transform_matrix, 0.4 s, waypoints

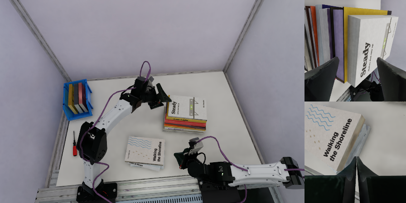R 130 -104 115, 80 48 -38, 29 -84 -46, 0. L 394 -78 197, 35 -76 -54, -11 -61 79, 60. Camera -101 14 976, 54 -2 -84, -7 -100 -2
right matrix: 0.534 0.287 0.795 0.130 -0.257 -0.841 0.476 -0.104 0.805 -0.459 -0.375 0.115; gripper: 0.000
left matrix: 0.929 -0.109 0.353 0.394 0.220 -0.606 -0.765 -0.078 0.297 0.788 -0.539 0.197; gripper: 0.060

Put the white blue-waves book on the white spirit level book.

right matrix: 0.534 0.287 0.795 0.130 -0.257 -0.841 0.476 -0.104 0.805 -0.458 -0.376 0.115
left matrix: 0.937 -0.120 0.328 0.387 0.193 -0.604 -0.773 -0.064 0.291 0.787 -0.543 0.224
